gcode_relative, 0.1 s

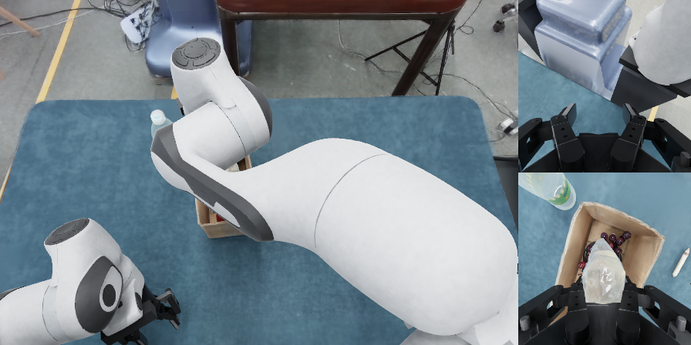R 570 85 191, -1 -1 -100, 48 -88 0, 37. L 199 199 81, -47 -29 -83, -53 85 0, 64. Camera 250 -13 864, 39 1 -92, 4 -100 0

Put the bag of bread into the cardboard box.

T1 G91 G1 X0.6 Y-0.3 Z-8.0 A0.0 B0.0 C0.0 S37.1
T2 G91 G1 X0.0 Y0.0 Z0.0 A0.0 B0.0 C0.0 S64.0
